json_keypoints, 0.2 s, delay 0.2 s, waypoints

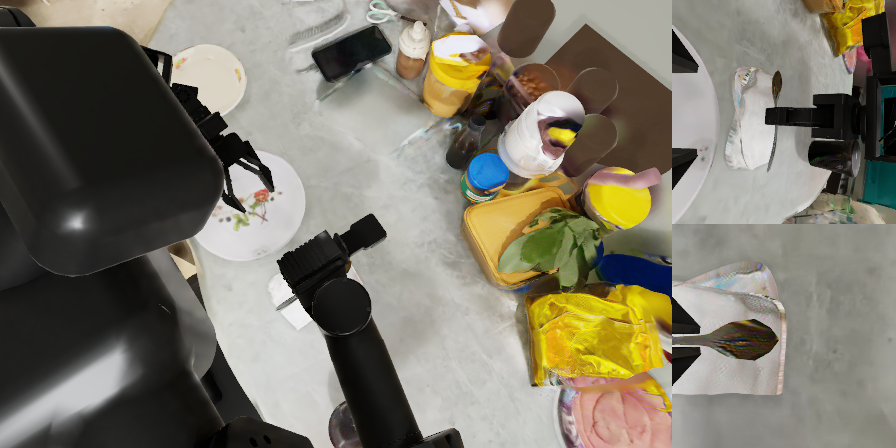R 204 -45 43, 0 1 -100, -1 -100 -1, 10. L 197 144 86, 7 -88 -46, -100 -8 0, 57. Camera 139 -203 978, 16 24 -96, 82 -57 0
{"right": {"points": [204.5, -46.9, 162.7, 204.5, -30.1, 42.9, 204.2, -60.4, 42.5]}, "left": {"points": [188.6, 249.6, 141.0, 159.2, 140.4, 85.5, 235.5, 146.6, 85.7]}}

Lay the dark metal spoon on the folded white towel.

{"right": {"points": [204.5, -41.0, 154.7, 205.2, -30.8, 34.7, 204.7, -50.8, 34.7]}, "left": {"points": [188.4, 249.5, 140.9, 159.0, 140.3, 85.5, 235.6, 146.6, 85.7]}}
